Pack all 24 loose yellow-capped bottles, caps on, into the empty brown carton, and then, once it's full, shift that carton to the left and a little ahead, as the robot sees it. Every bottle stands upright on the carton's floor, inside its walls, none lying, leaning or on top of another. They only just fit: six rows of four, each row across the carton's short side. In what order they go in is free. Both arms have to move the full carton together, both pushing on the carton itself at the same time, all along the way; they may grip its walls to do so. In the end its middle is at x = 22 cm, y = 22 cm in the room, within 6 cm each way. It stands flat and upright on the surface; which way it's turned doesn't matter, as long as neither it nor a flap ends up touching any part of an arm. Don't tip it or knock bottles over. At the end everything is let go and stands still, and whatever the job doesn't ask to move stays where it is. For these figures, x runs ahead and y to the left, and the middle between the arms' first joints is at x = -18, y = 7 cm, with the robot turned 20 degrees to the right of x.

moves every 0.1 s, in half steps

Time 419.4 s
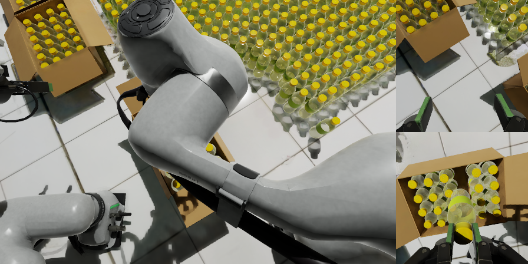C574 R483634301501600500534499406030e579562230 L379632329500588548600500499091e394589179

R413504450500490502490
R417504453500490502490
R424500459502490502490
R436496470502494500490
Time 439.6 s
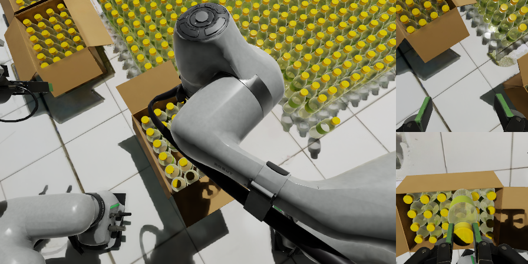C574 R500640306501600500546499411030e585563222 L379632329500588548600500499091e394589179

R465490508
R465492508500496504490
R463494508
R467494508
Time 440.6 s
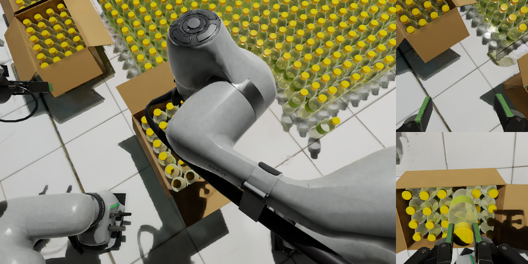C574 R497642305500600500548500412030e584562224 L379632329500588548600500499091e394589179

R481486509
R486490507
R490494505
R496498502
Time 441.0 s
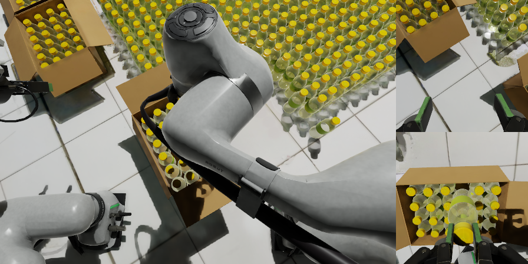C574 R495640306499600500548500412030e583562225 L379632329500588548600500499091e394589179

hold
R502500496
R504500496
R504498496
R504498496
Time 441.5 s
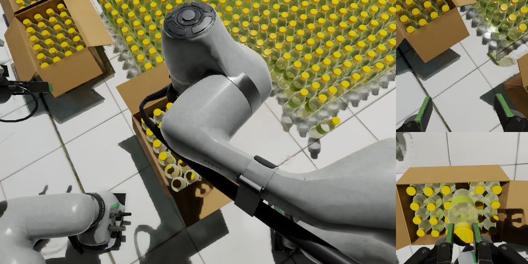C574 R494640307499600500548500412030e583562226 L379632329500588548600500499091e394589179

R504498496
R504498496
R506498498
R506498498
R506498498
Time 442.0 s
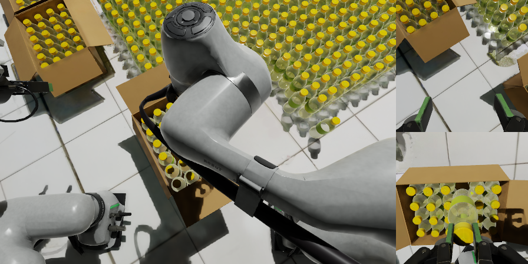C574 R494640306499600499548500412030e583562226 L379632329500588548600500499091e394589179

R504498498
R504498498
hold
hold
hold
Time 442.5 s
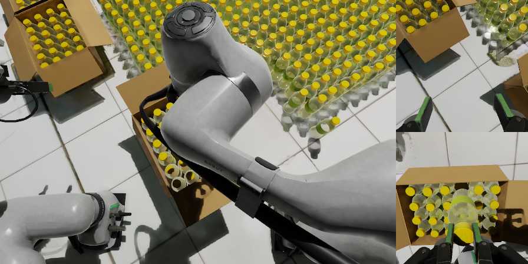C574 R495640306499600500548500412030e583562226 L379632329500588548600500499091e394589179

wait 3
R502516502
R502528500
R502550502
R500568504
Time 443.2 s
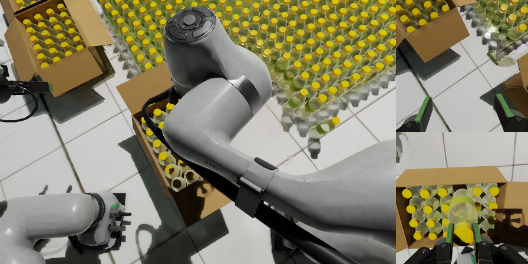C574 R496643305500600499547499412030e583562226 L379632329500588548600500499091e394589179

R499586508
R497600510
R497606510
R496608508
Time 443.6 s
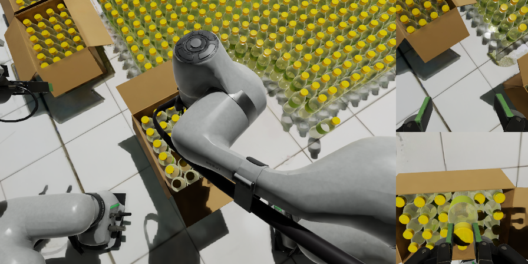C574 R498656306501600499546498411030e582562227 L379632329500588548600500499091e394589179

R494608506
R492608505504496502490
R492608503
R494608502
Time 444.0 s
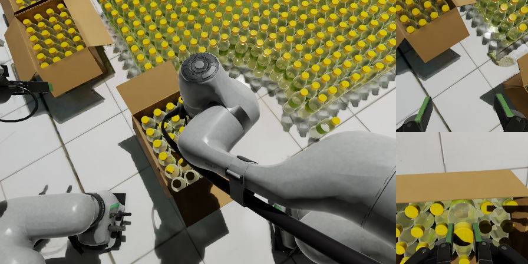C574 R497670307499600499547499412030e580562231 L379632329500588548600500499091e394589179

R494582502
R494574502
R494566502
R494560502
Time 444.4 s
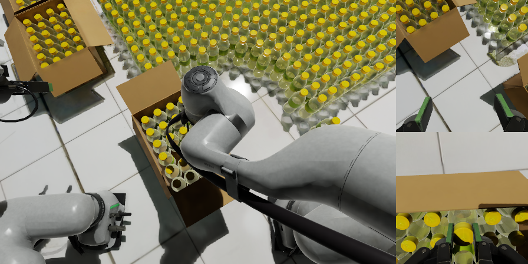C574 R497680307499600499547499412030e577562236 L379632329500588548600500499091e394589179

R496556502
R496550502
R496544502
R496538502
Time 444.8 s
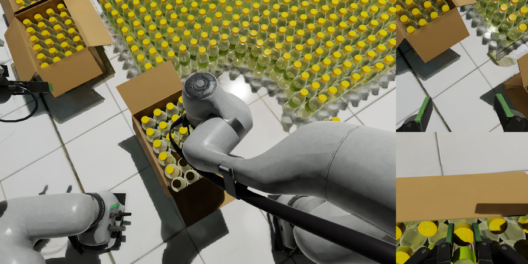C574 R497686307500600498547499412030e575562239 L379632329500588548600500499091e394589179

R494534502
R494532502
R496532502
R496526502
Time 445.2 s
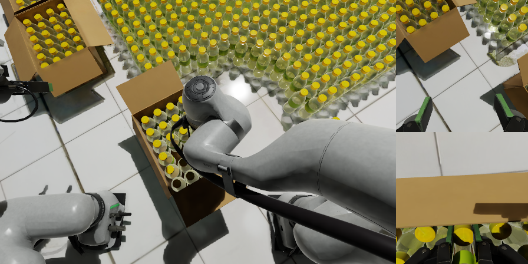C574 R497689307500600498547499412030e574562241 L379632329500588548600500499091e394589179

R496524502
R496522502
R496520502
R496518502
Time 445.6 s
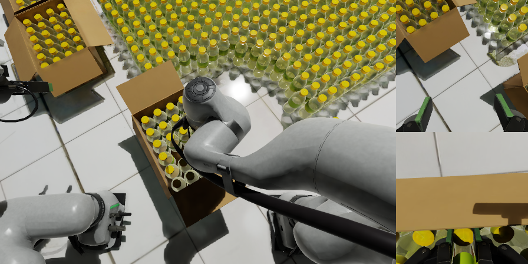C574 R497690307500600498547499412030e573562242 L379632329500588548600500499091e394589179

R496514502
R496512502
R496512502
R496510502
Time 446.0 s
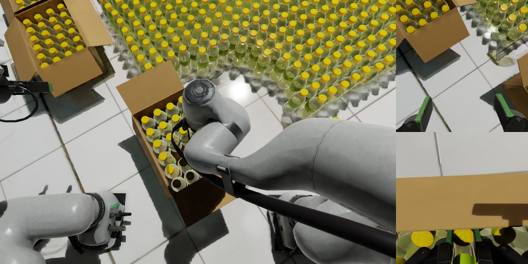C574 R497691306500600499548500412030e573562242 L379632329500588548600500499091e394589179

R498508504
R502504504
R502504504
R502504504
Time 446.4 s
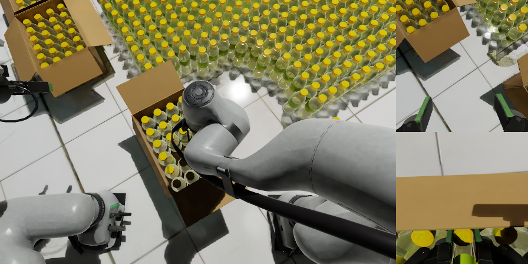C574 R496691307500600500548500412030e573562242 L379632329500588548600500499091e394589179

R502504504
R502504502
R502504502
R502504502
R502504502
R502504500500498500514
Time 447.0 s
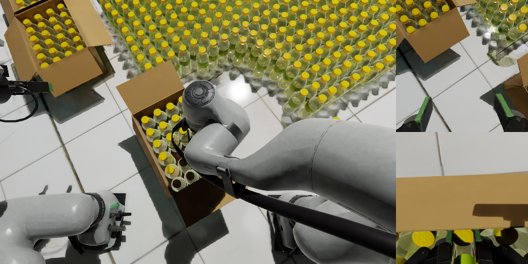C574 R496691307499600500548500412030e573562242 L379632329500588548600500499091e394589179

R502504500498498500508
R502504500498498500508
hold
hold
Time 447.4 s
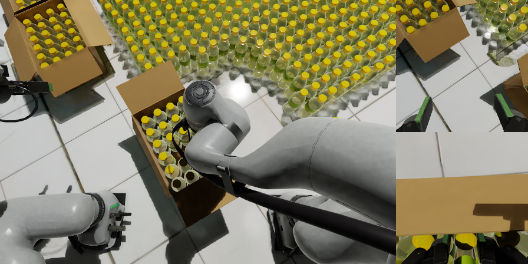C574 R497692307499600500547500412038e573562243 L379632329500588548600500499091e394589179

R498496496
R498496498
R498496498
R498496498
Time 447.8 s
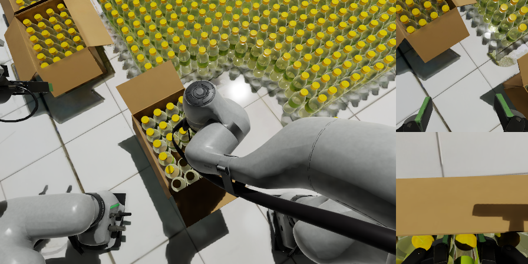C574 R497692307499600500548500412038e573562243 L379632329500588548600500499091e394589179

R498496498
R498496498
R496478496
R496460496
R494428494
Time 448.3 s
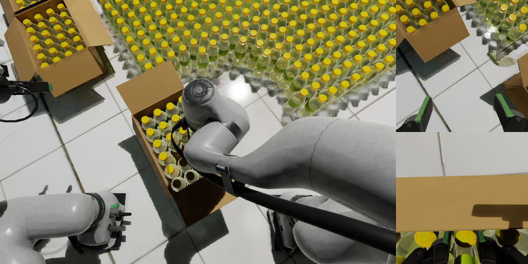C574 R496690308500600500549500413038e573562242 L379632329500588548600500499091e394589179

R495402490
R520408499
R546424507
R573456517500502500522
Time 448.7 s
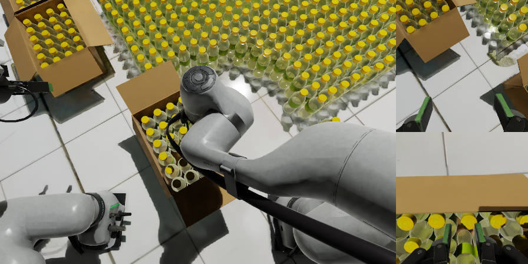C574 R498679310500600501549501413039e577562236 L379632329500588548600500499091e394589179

R589480522498502500522
R599494522498502500520
R603500523498502500511
R605500523
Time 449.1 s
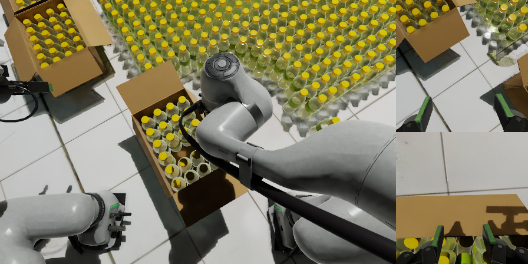C574 R510677315500600500549500413060e581562233 L379632329500588548600500499091e394589179

R603498523
R603498523
R603496523
R605496523
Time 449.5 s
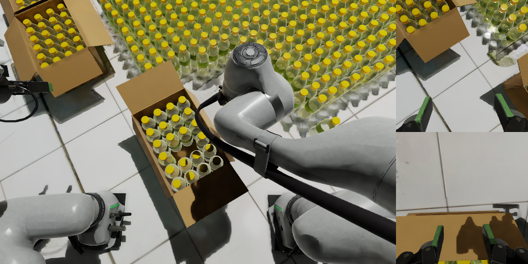C574 R524677321499600500548500412060e584562230 L379632329500588548600500499091e394589179

R605498525
R605498525
R605498525
R605498525
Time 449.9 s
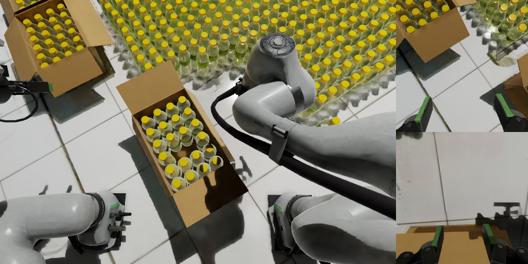C574 R537677326499600500548500412060e586562229 L379632329500588548600500499091e394589179

R603498525
R603498523
R601500522
R601500522
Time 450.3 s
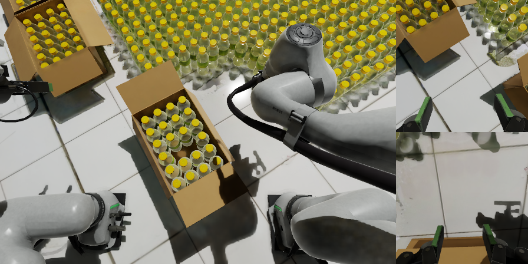C574 R551677332499600500548501412060e587562229 L379632329500588548600500499091e394589179

R599500522
R599500524
R598500528
R596500530
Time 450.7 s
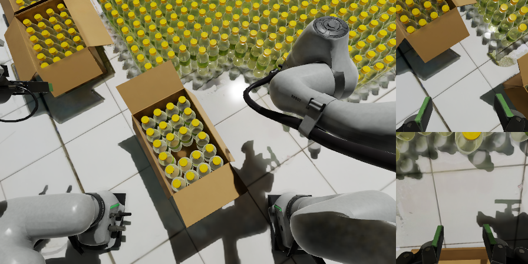C574 R566677336499600500548501412060e588562230 L379632329500588548600500499091e394589179

R596500536
R594504538
R596506542
R592510542
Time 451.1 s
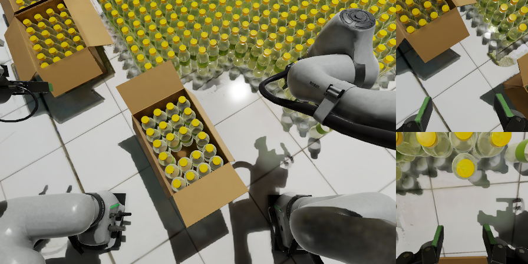C574 R579676341499600501548501412060e589562232 L379632329500588548600500499091e394589179

R584512539
R570512534
R558514530
R548514527
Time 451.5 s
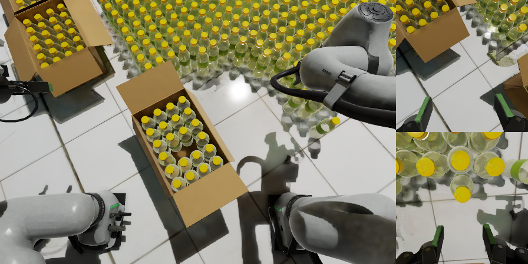C574 R589677344499600500548500412060e589561236 L379632329500588548600500499091e394589179

R541514525
R537514522
R529512518
R525512516
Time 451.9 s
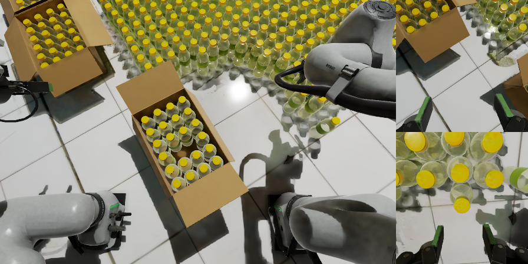C574 R592679346499600499548500412060e589561239 L379632329500588548600500499091e394589179

R523514513
R523514513
R525516516
R523516513
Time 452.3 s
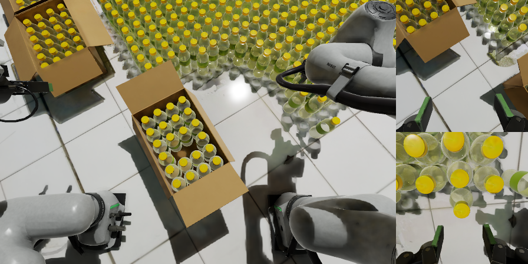C574 R594680347499600499548500412060e589562241 L379632329500588548600500499091e394589179

R519512513
R515510511
R511506509
R511506509
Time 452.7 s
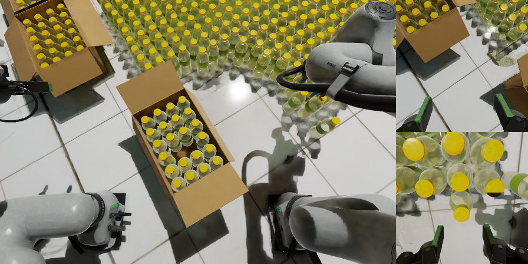C574 R595681348499600499548500412060e589562242 L379632329500588548600500499091e394589179

R511506509
R511506509
R510506507
R508504504
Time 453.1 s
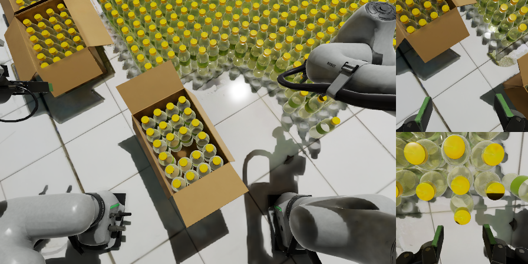C574 R596681348499600500548500412060e589562242 L379632329500588548600500499091e394589179

R504502502
hold
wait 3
R500514502
R500528504
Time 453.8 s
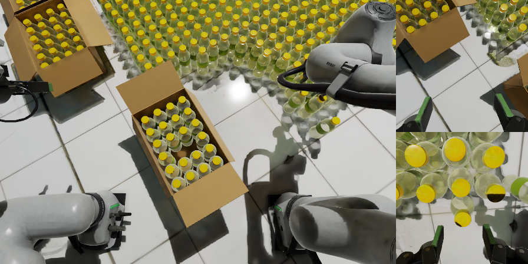C574 R597682349500600500548500412060e589562244 L379632329500588548600500499091e394589179

R500538504
R498544500
R496542498
R494538496
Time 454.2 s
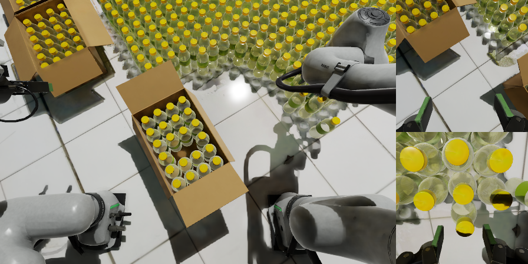C574 R597687350501600500548499412060e588562248 L379632329500588548600500499091e394589179

R494532494
R493530492
R493526492
R491522489
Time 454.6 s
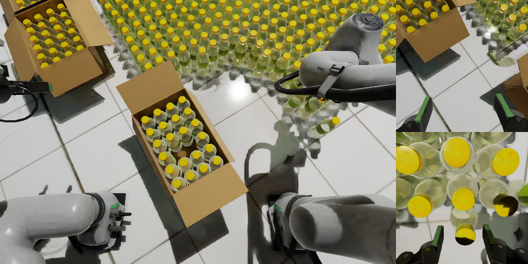C574 R598691350502600500549499413060e588562250 L379632329500588548600500499091e394589179

R491516489
R491512489
R491508491500502504460
R491506491502502504460
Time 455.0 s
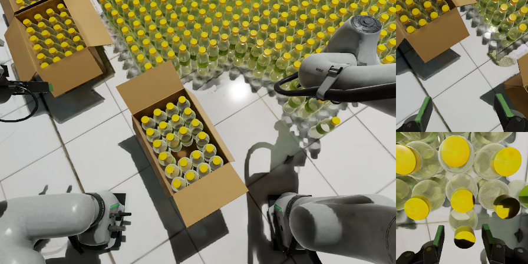C574 R598692350502600499549499413053e588563251 L379632329500588548600500499091e394589179

R488504493502502504460
R489504491502502504460
R491502491500502504460
R490500493500500504470
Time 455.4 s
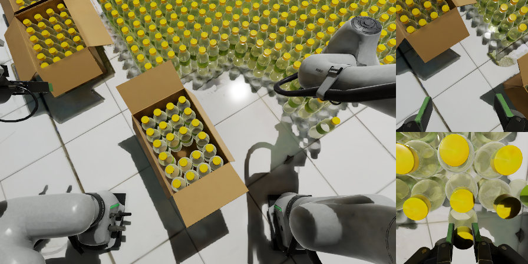C574 R598693350501600500548499412030e588563251 L379632329500588548600500499091e394589179

R490500493500500504470
R492500494500500502470
R492500494
R492500496
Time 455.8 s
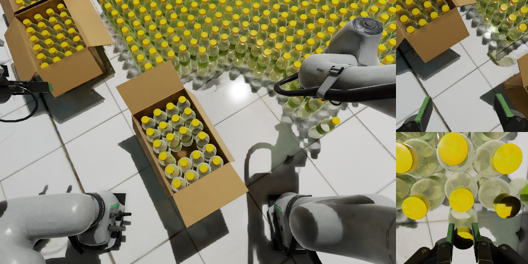C574 R597693349500600500548500412030e588563251 L379632329500588548600500499091e394589179

R492500496
R494500498
R490484495
R487466491
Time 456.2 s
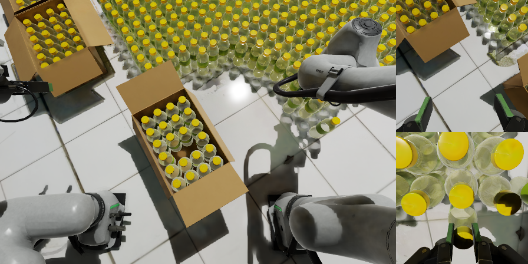C574 R596693349500600500549500413030e588562249 L379632329500588548600500499091e394589179

R469442484
R453418477
R428394467
R411380456
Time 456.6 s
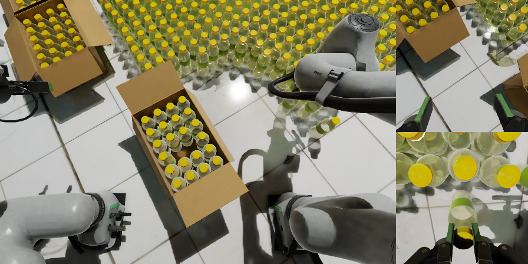C574 R587685345498600499550500413030e588562242 L379632329500588548600500499091e394589179

R399374450
R395374443502504496490
R397376443502506496490
R399380444502506496490
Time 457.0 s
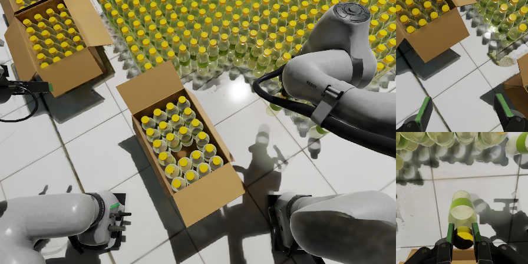C574 R569670337498600499551500414030e590562228 L379632329500588548600500499091e394589179

R399380448502506496490
R399378452502506496490
R399374456502508496490
R398372460502508496490
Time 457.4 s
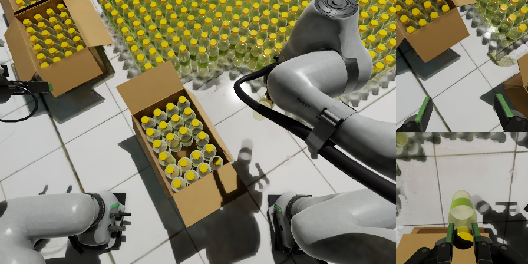C574 R552657328498600499551500414030e591564218 L379632329500588548600500499091e394589179

R396372459502508496490
R394372461500508496490
R392374461500508496490
R392374461500508496490
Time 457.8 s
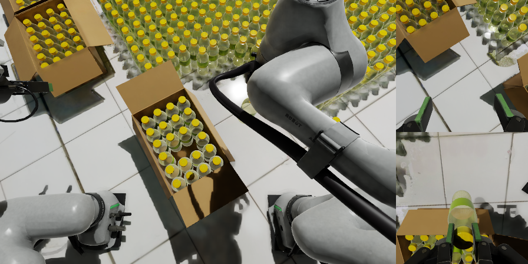C574 R535642320498600500551501414030e592565214 L379632329500588548600500499091e394589179

R404390468500508496490
R416404473500508496490
R421424479500508496490
R423438481498508496490
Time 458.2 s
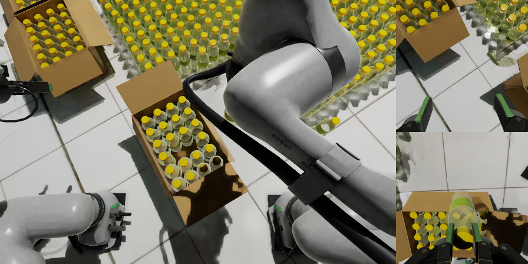C574 R521631313498600501551502414030e591565214 L379632329500588548600500499091e394589179

R417456481498508496490
R413468480496506496490
R411480480498506496490
R411488480498508496490
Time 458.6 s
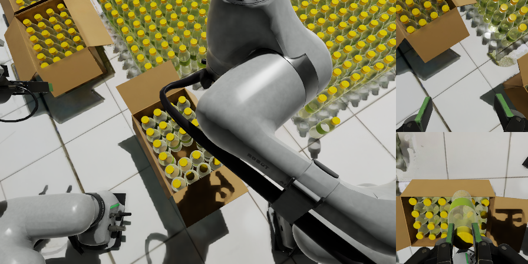C574 R509630307498600500551501414030e589564217 L379632329500588548600500499091e394589179

R409494480498508496490
R407498482498508498490
R405502486500508498490
R403504488502508500490
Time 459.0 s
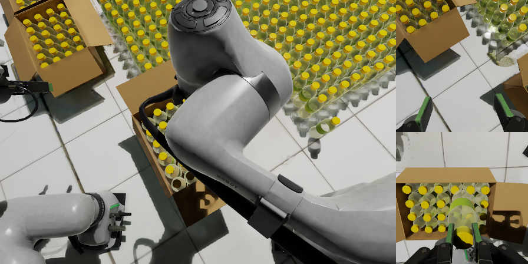C574 R498633301500600499551499414030e586563220 L379632329500588548600500499091e394589179

R400504490502506500490
R401504488502506500490
R424494499502506502490
R430494502502508502490
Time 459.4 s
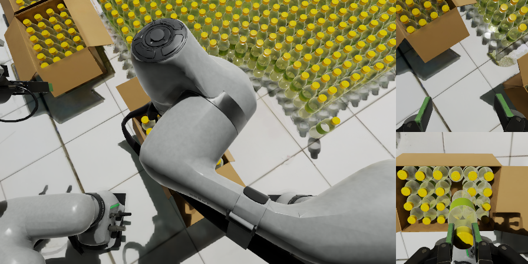C574 R486637296500600499551499414030e582562224 L379632329500588548600500499091e394589179

R435492506502508502490
R437492506502508500490
R447488509502506500490
R451488511502506500490
